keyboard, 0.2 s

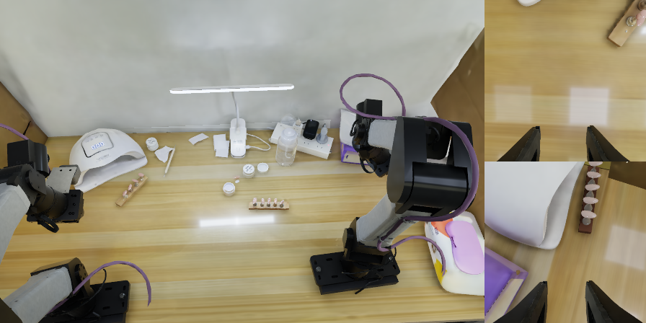R 400 696 524, 62 75 22, 33 0 -94, 27. L -400 668 357, -6 95 30, 100 4 7, 32. Camera 781, 0 79 61, 100 0 0

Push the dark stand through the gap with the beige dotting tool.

R> a25 r5 s1 q2 x1 L> a16 r3 s1 q2 l1
